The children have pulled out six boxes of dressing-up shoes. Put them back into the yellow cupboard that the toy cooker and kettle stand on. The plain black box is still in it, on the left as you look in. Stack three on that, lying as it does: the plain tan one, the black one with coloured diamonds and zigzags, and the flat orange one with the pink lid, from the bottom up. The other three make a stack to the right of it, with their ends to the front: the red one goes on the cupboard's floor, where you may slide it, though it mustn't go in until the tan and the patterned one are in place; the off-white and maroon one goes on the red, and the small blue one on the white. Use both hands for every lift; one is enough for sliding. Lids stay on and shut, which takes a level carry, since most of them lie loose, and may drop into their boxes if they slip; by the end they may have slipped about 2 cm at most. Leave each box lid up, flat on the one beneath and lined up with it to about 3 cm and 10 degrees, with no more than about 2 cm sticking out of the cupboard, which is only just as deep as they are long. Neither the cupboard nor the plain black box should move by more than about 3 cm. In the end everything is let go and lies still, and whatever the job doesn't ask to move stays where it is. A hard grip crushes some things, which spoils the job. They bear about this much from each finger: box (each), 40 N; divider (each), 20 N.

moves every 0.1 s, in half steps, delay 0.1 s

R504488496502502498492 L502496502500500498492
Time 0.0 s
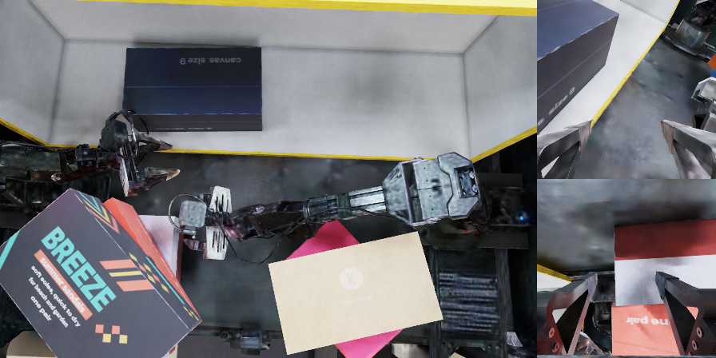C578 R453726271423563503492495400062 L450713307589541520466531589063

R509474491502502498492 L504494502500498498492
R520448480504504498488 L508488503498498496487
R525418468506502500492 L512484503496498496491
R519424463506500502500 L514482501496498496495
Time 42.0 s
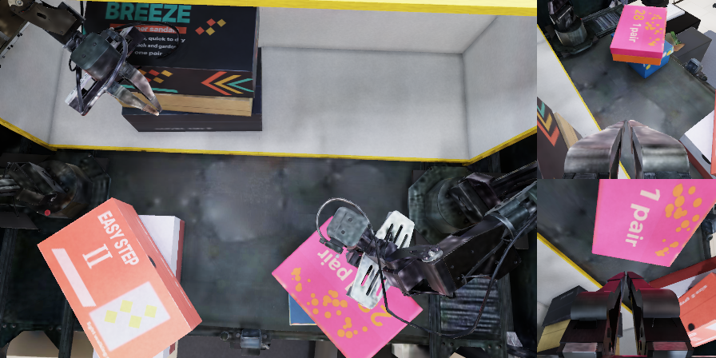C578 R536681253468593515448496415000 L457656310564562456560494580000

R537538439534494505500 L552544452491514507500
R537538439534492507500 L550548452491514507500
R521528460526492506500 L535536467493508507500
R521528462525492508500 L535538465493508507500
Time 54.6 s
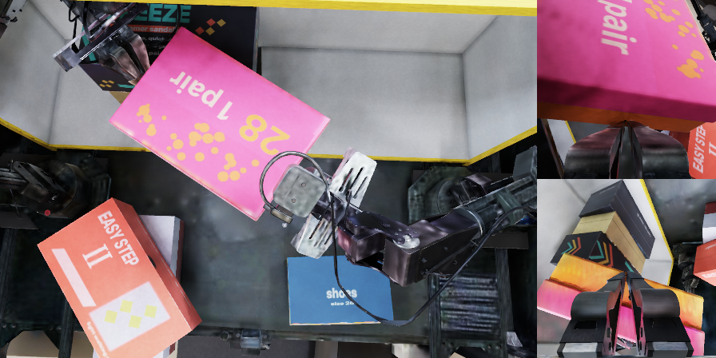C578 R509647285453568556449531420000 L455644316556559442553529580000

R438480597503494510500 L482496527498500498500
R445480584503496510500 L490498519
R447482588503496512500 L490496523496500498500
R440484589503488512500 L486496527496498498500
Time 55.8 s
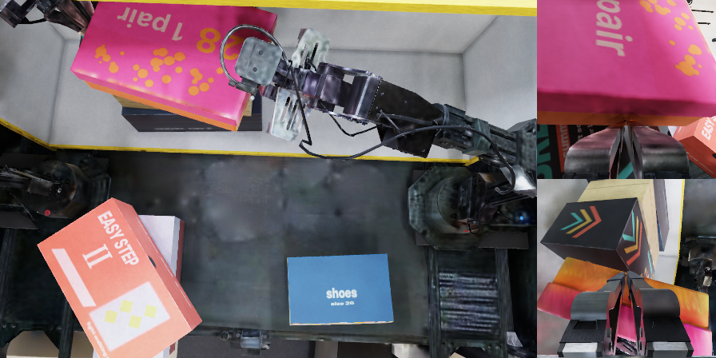C578 R496646324444570545466530411000 L435643338563565458533527590000

R423482554497468516500 L496502548494490496500
R420482544497466518500 L498504548494490496500
R417484533494464520500 L500506550496488496500
R416492523494464520500 L502516548496488496500
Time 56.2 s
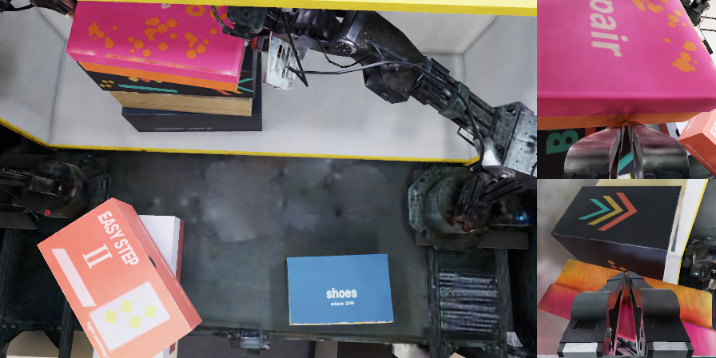C578 R492648342440571538477530407000 L430643346567565464523527593000

R415494511494464522500 L504524550496486496500
R419510485494468520500 L511540541496490496500
R425520464494474520500 L513556531494494496500
R431516440494478520500 L518552520492498495500
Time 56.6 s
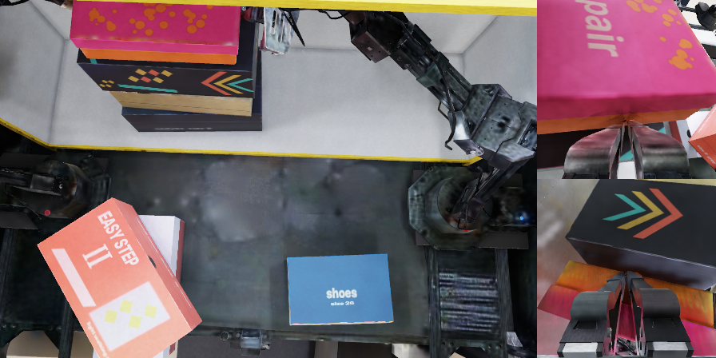C578 R488653355436570531485529405000 L426646352569566471515526595000

R434514428495480518500 L521538510494500496500
R436502425495480518500 L524524506496502496500
R436502423495480516500 L524518506497504494500
R447502435495484510500 L513516509496500498500
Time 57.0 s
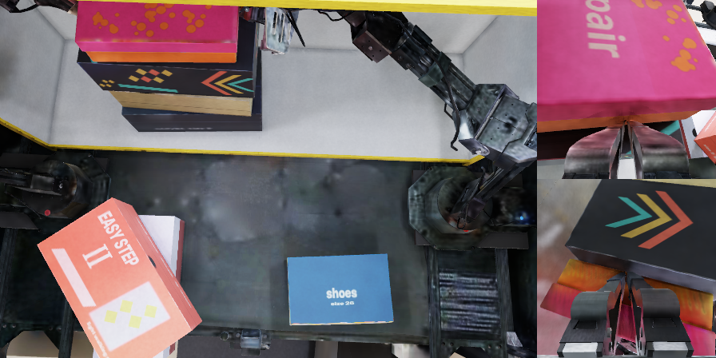C578 R488655357433568531485529405000 L426652353569566471514527595000

R458502448495486508500 L503516514496496500500
R472500456496488506500 L489516517496496502500
R483500460496490504500 L480514518496494504500
R489498467496492504500 L474516520494492503500
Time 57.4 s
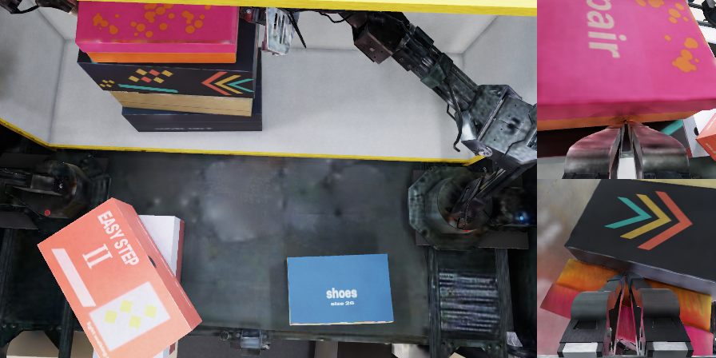C578 R488655356433567531485529405000 L425653354569567471513527595000

R493492467496492504500 L470510520496494504500
R496490470498492504500 L466508519496494502500
R500488472498492504500 L468506519496494502500
R498488478498494506500 L474506520496494502500
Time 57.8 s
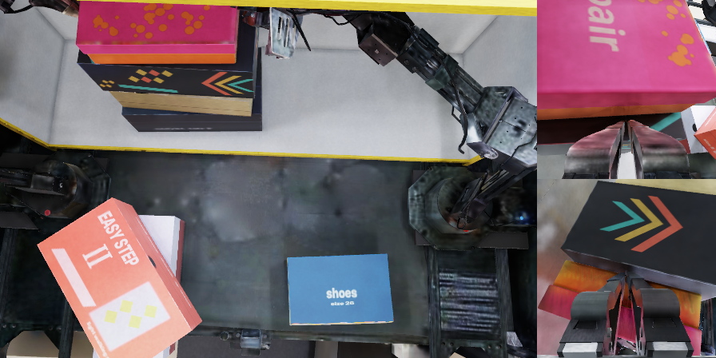C578 R490656354433568529487528405000 L422653354569567471513528595000

R497486482498496506500 L476506520496494502500
R501482486500496506500 L476506520496494502500
R503480486500496506500 L474504520496494502500
R501480486499496508500 L476504522496496502500
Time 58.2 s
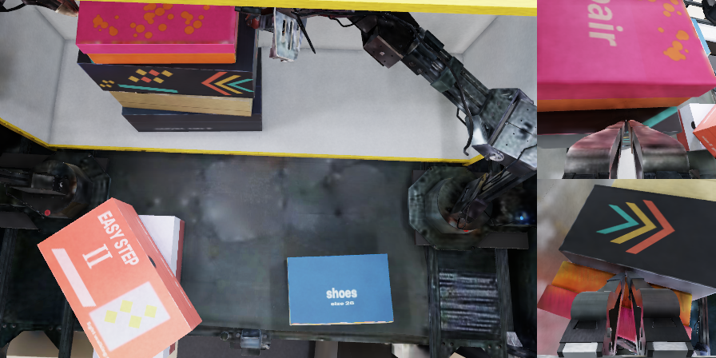C578 R491656353433569528488528405000 L420652354569567472512528595000

R499480490499498508500 L480508520494496502500
R495480492499498508500 L484512521494494502500
R493482493499498508500 L486514521494494502500
R493482493499498508500 L486514523494494502500
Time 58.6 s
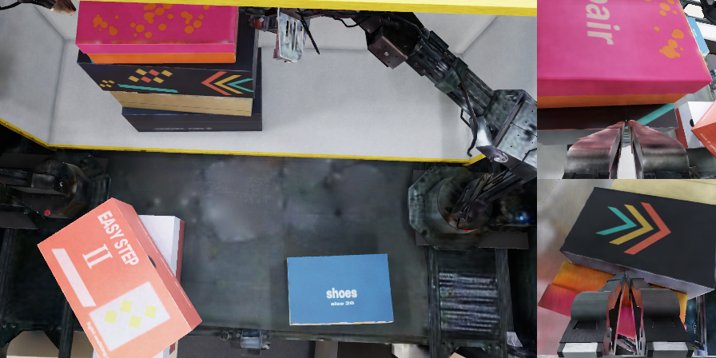C578 R492655352433569528489528405000 L419651354568567471513527595000

R493482493499498508500 L488514521496494502500
R493484493 L488514521496494502500
R494490496 L491510515496496502500
R496492496 L493508509
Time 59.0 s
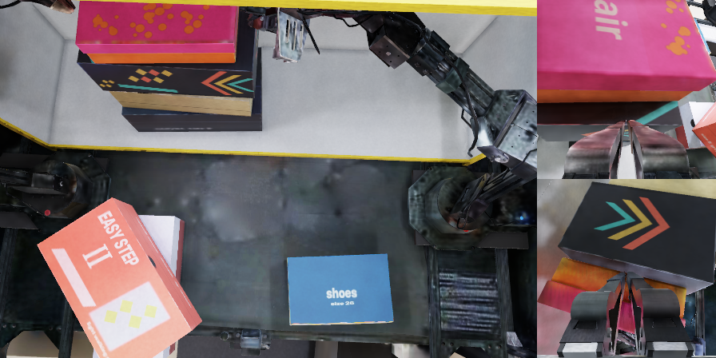C578 R492654352431567527489527404000 L418652355569567472511529595000

R496494498 L496504506
R498494498
R498496500
R498496500
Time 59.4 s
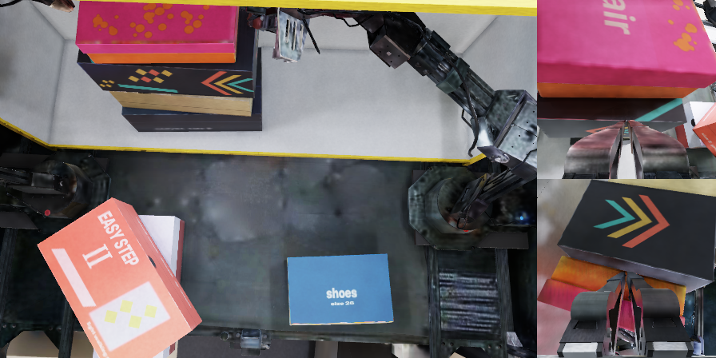C578 R491654352431567527489527404000 L417653356569567471511530595000

hold
hold
hold
hold
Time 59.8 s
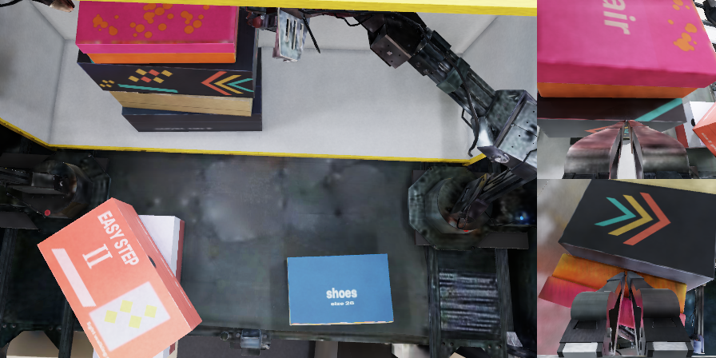C578 R491653352430566527488527404000 L417653356568567471511530595000

hold
R506496497 L497494490498500502500
R511488491498498500500 L494488481498500504500
R514486481498496500500 L494490455493498513500
R511486467496492502500 L496492431490498521500
R507492460496490502500 L501498414488500527500
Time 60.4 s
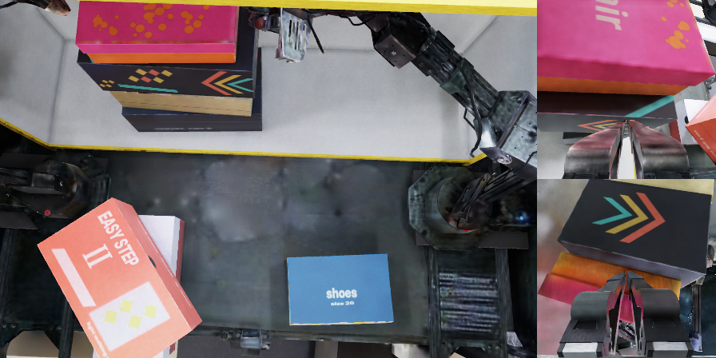C578 R493651350430567526490526404000 L416652353565569470508533594000

R503504460494490500500 L508508406486502527500
R499512458492490499500 L509512412486502527500
R494516453492490499500 L507516414488500527500
R492516449492490499500 L505518412488500529500
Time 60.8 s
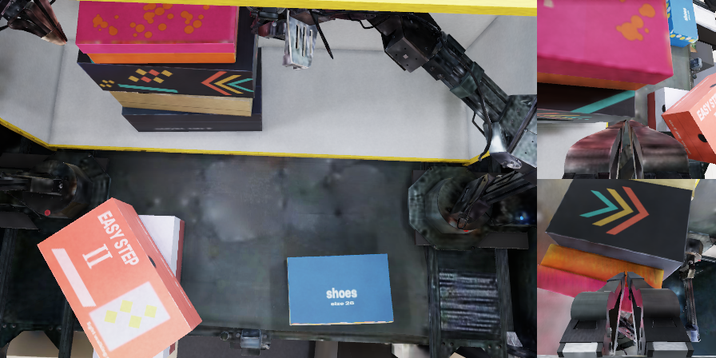C578 R493649344428566521494524403000 L416652338554577465500541591000

R492516451492488499500 L505518414488500527500
R488518449492488501500 L505520416490502527500
R486522447492486501500 L507522414492502529500
R486522447492486501500 L507522416492502529500
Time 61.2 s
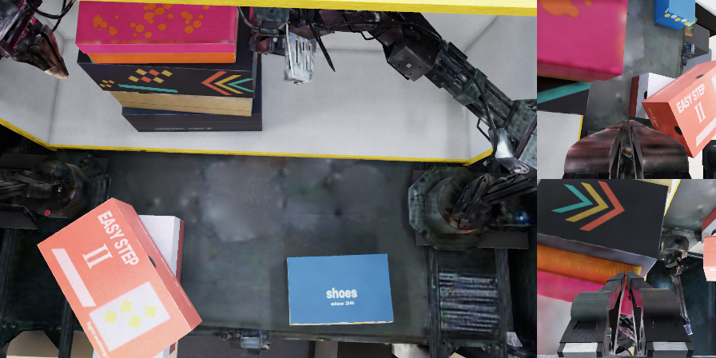C578 R492651337426566514500520402000 L417654324541582461492546588000

R483526442490486501500 L507522416494502530500
R479528440490486501500 L507522418495502532500
R479528442490486501500 L506520426498504528500
R477530442490484503500 L506522426500506528500
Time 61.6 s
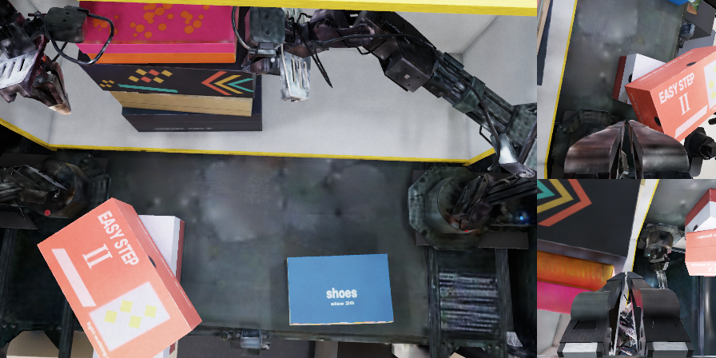C578 R489653328424565505507516402000 L418657309526587458483547587000

R475534438488484503500 L506522422502506530500
R480530450490488501500 L505518440502506524500
R476532448490488501500 L503518440504508524500
R471538443490486501500 L503520434508506529500
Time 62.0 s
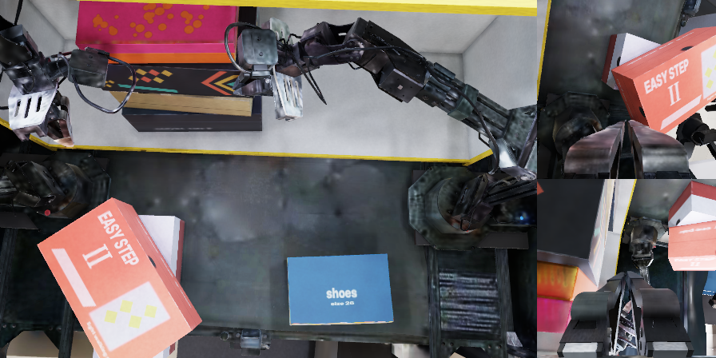C578 R485656320422562496514511402000 L419659297512590459479543588000

R478536454492488499500 L500518448504510520500
R474542454490488499500 L500518446508512521500
R468548449488488499500 L501520440512506527500
R461554439486486499500 L499522420518512530500
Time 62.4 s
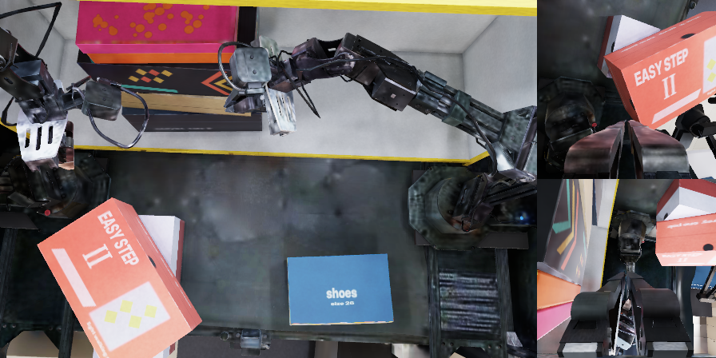C578 R481659313421560489520508402000 L419661287498593462476536590000

R461556433486484499500 L497522417522514528500
R474544454490490497500 L498516448515510517500
R475544458490490497500 L496514450517510511500
R472548454490490499500 L497516442523506512500
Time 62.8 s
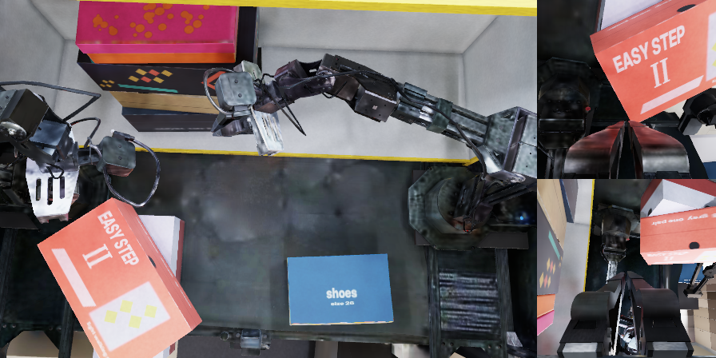C578 R476664304421558480527503404000 L418664274483594472478524594000

R478544456490490497500 L497512444519510510500
R476544452490490497500 L493514441520510506500
R474548452490490499500 L491516439524506504500
R478546454490490499500 L489516441522508504500
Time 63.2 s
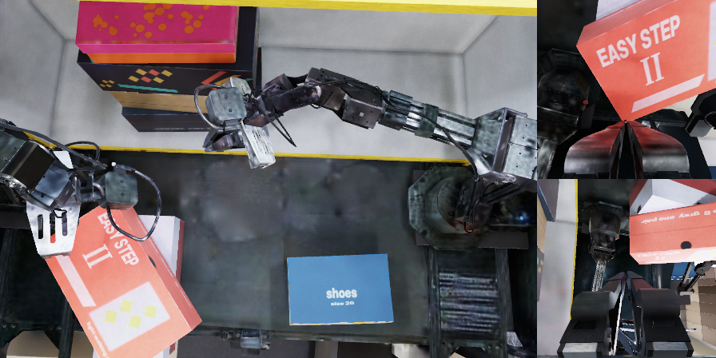C578 R471668298421555473532500405000 L417666264476596483480512597000

R478548452490490497500 L487518439522508500500
R476550450490490497500 L485520435524504498500
R476550450490490497500 L481520434524506496500
R476550446490490497500 L479524434525506494500
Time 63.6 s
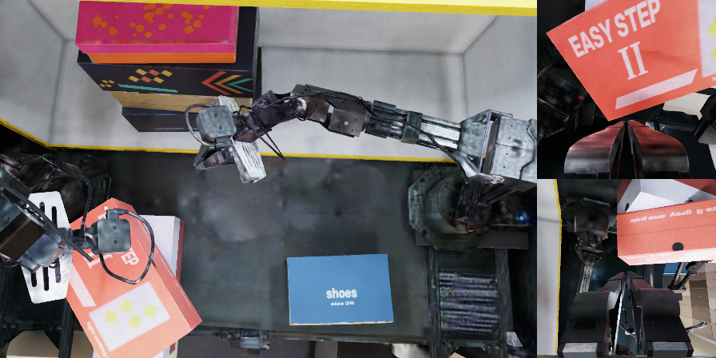C578 R467673291422553467537496407000 L414668253475597497483499599000

R476550446490490499500 L477526434527504490500
R476548446490490499500 L476528432527504488500
R475552442488490499500 L473534436531504487500
R473556440488490497500 L475540438534502483500
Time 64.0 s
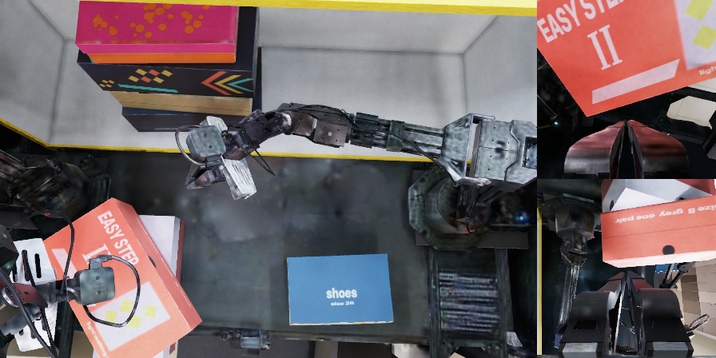C578 R462678283423550460542493409000 L409673241479597512485484598000

R480546450490492497500 L482532454527502486500
R482540448490492499500 L485534463530500482500
R478538448490492501500 L489540463534496479500
R479544444490492499500 L489546465538496475500
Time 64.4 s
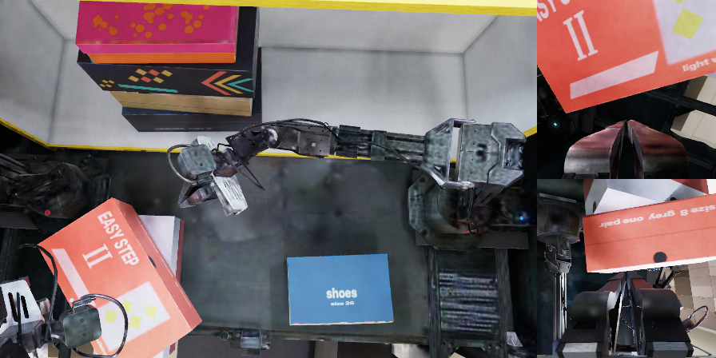C578 R459684276424547455545489412000 L406678233485595527483471594000

R479542442490492499500 L489546469538498475500
R479536444492492501500 L494544475538496473500
R478534446492492501500 L498542480538496471500
R480532450492494501500 L501540484537496469500
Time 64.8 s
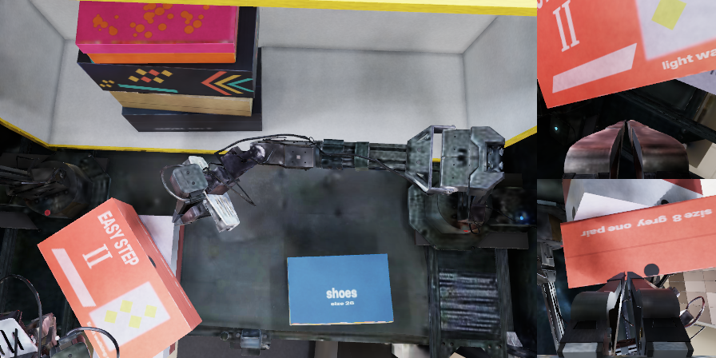C578 R454691267426544450549485414000 L404688227497587550475451583000

R482530452492494501500 L503536488535498469500
R489520463494494500500 L502522494524500478500
R491518467494496500500 L502516496520500480500
R490520471496496500500 L504514496518500479500
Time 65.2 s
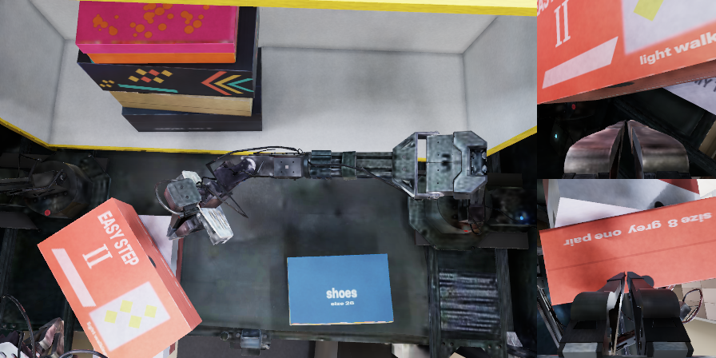C578 R451695261426542447551483416000 L405695225507576565466440573000

R490520471496496502500 L504514496516500479500
R492518471 L502510496513500483500
R494516473 L504508500509500487500
R494512477 L506506502507500489500
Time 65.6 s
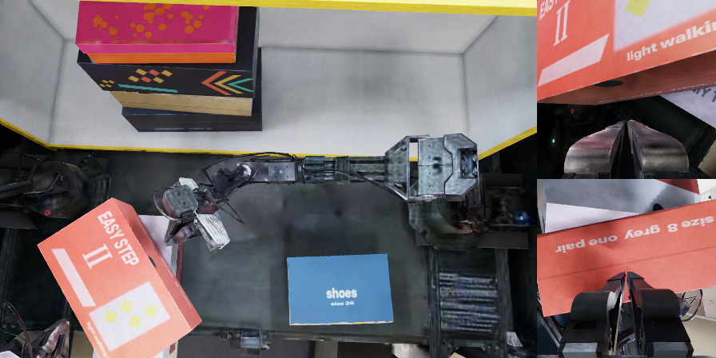C578 R449698258426540445552482417000 L405698224512569571461437567000

R494512477 L506504504505502488500
R492512479498496500500 L507506507505502488500
R495512482 L505506506505502490500
R499506484 L501502508505500492500
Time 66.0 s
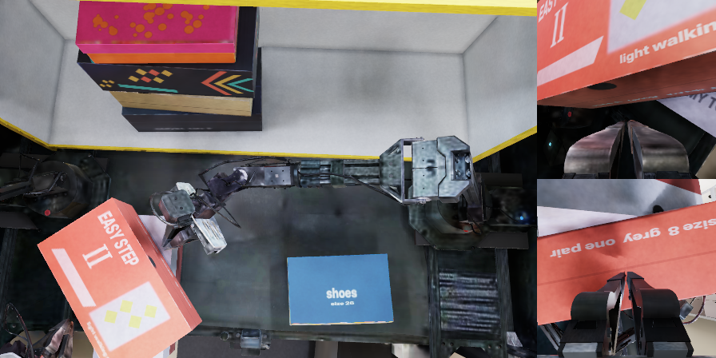C578 R448700257426540445552482417000 L407700224514567573459437566000

R501504486 L500500506504500494500
R501504486 L500498506504502494500
R503502486 L500496506504502494500
R503504488 L499496508502500494500
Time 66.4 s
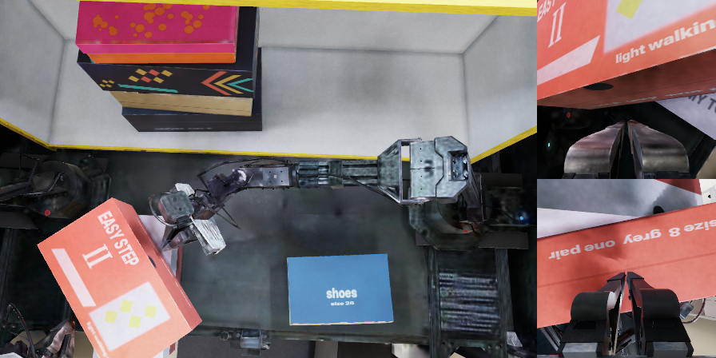C578 R447700256427540445552482417000 L407700224515566573459437566000

R503504488 L498496506
R502504494 L500496504
L500496502
L500496502
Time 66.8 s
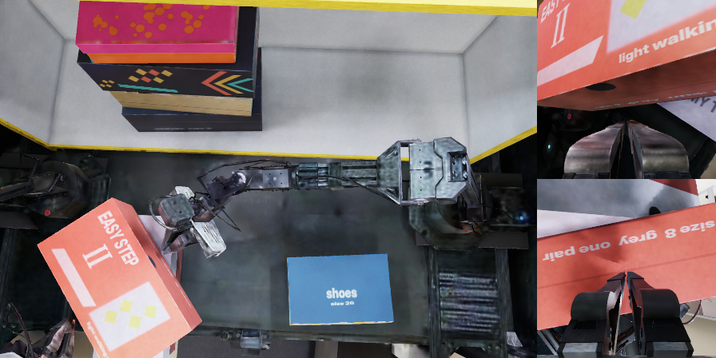C578 R448700255427540444553481418000 L407700225516565574458436565000

L500496500
hold
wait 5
R494508496 L506500504
R489516493500500496500 L509498507
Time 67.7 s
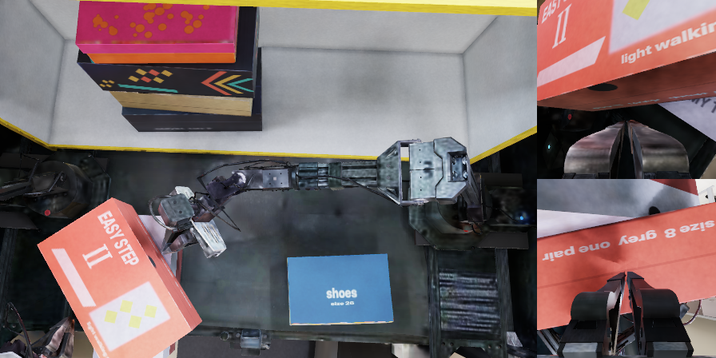C578 R448701255427540444553481418000 L407700225516565574457437565000

R481512488 L519498514
R476504480 L527500518
R480496470498498502500 L531500519
R489492465 L533498517502496498500
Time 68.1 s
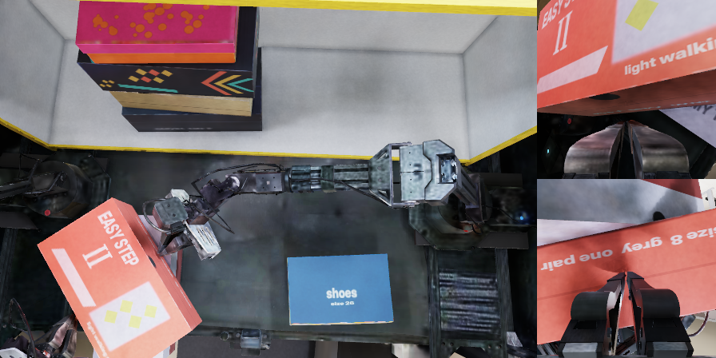C578 R445703253428541444553480418000 L409700226517565574457437565000

R497490464498496502500 L531498515502496496500
R501490462 L527498514502496496500
R504486456498494502500 L523498514502496496500
R504482454498494502500 L527498514504494494500
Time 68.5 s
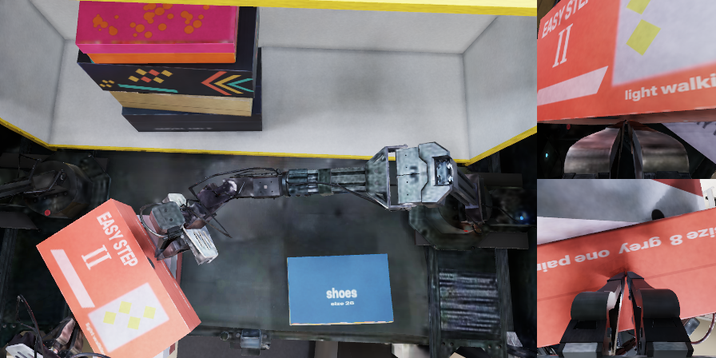C578 R444703252428541444553480418000 L411699228517565574456438565000

R504456454496494504500 L523486514504496496500
R506430456498494504500 L523476512504496496500
R509406459498494506500 L529456516502496494500
R514386457499494508500 L535440517500496494500
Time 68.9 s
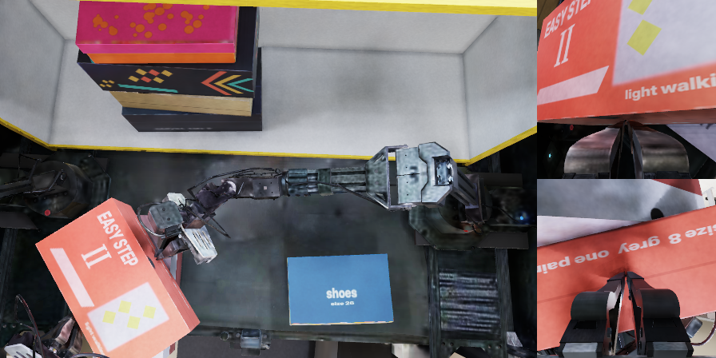C578 R444703252429543444552478417000 L411698228517564575457437564000

R535392467502490506500 L558446529503494492500
R556406479504488502500 L583462541503492492500
R554428482504488502500 L587478541503488492500
R559448489502490498500 L596480548503486490500
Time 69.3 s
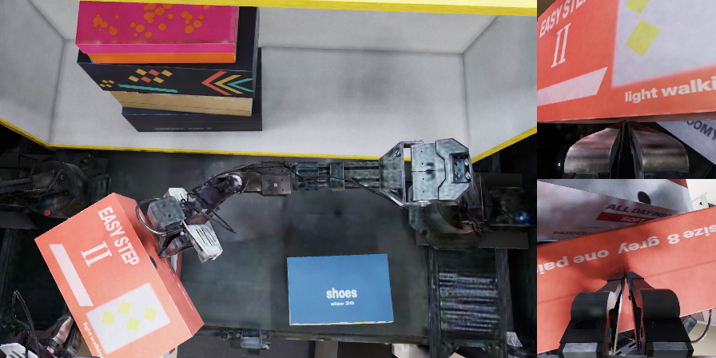C578 R449693254431545443554479418000 L416691230519564574458437565000

R565456487502490496500 L604478555503486490500
R558460481502490496500 L594478552501486490500
R560462479502490496500 L598478558501486490500
R566464479502490494500 L603478563503488488500
